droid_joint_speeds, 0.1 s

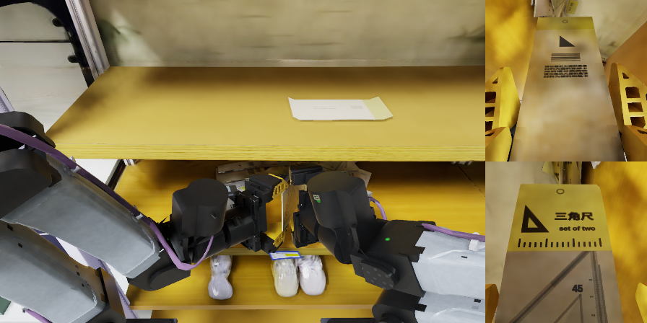R joints 46 44 7 9 27 106, 234 -98 98, 88 24 -41, -41 -6 -91, 93. L joints -58 79 10 58 -3 -111, 190 -62 120, 56 -80 -19, 39 5 92, 73. Camera -155 6 526, 76 1 -65, 0 -100 -1

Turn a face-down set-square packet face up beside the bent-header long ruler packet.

[0.02, 0.04, -0.02, 0.06, 0.02, 0.01, 0.00, 0.00, 0.00, 0.00, 0.00, 0.00, 0.00, 0.28]
